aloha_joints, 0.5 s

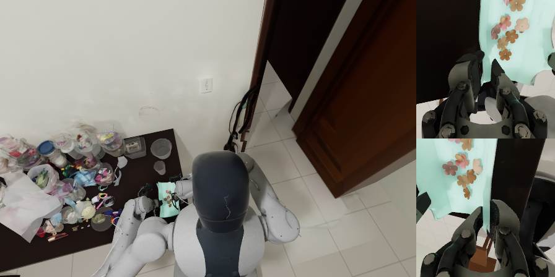R joints 9 -106 -31 -85 95 43 -7, 252 202 95, 6 32 -95, 17 -94 -30, 8. L joints 125 -48 -108 -133 27 23 -67, 234 308 95, 27 -23 -93, 15 -95 28, 8. Camera -110 32 1349, 52 -3 -85, -8 -100 -1
[2.188, -0.836, -1.889, -2.320, 0.479, 0.397, -1.177, 0.07, 0.163, -1.850, -0.535, -1.487, 1.651, 0.756, -0.125, 0.07]

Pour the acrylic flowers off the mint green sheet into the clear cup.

[2.206, -0.874, -2.171, -2.190, 0.028, 0.068, -1.236, 0.00, 0.214, -1.582, -0.482, -1.745, 1.549, 0.474, -0.178, 0.00]
